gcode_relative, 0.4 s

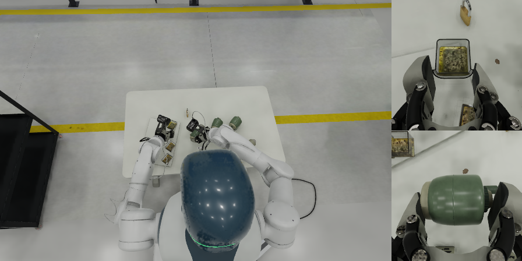R 500 22 111, 37 52 -77, 82 -58 0, 88. L 548 177 112, 78 -36 -52, -42 -91 0, 53. Camera -5 60 1298, 41 -3 -91, -3 -100 2

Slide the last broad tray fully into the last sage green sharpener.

T1 G91 G1 X12.3 Y-0.6 Z28.6 A1.1 B1.3 C0.8 S47.0
T2 G91 G1 X-41.9 Y-35.9 Z10.3 A0.1 B0.9 C-3.0 S35.4
